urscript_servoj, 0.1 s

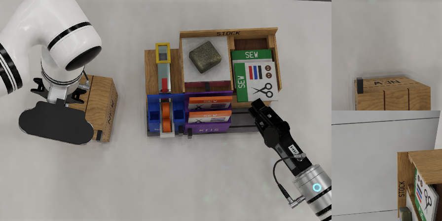R joints 2 98 -140 -62 24 -48 102, 398 -147 141, 82 57 -6, -7 0 -100, 24. L joints -79 -83 149 63 -82 -85 136, 399 218 148, 5 27 -96, 11 95 28, 0. Camera 165 10 905, 28 1 -96, 5 -100 0
servoj([0.0273, 1.7027, -2.4402, -1.0830, 0.4275, -0.8308, 1.7869]) # right
rq_move(154) # right
servoj([-1.3753, -1.4442, 2.6000, 1.1032, -1.4360, -1.4901, 2.3670]) # left
rq_move(255) # left

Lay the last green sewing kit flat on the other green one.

servoj([0.0782, 1.7051, -2.4225, -1.0572, 0.4425, -0.7975, 1.8049]) # right
rq_move(150) # right
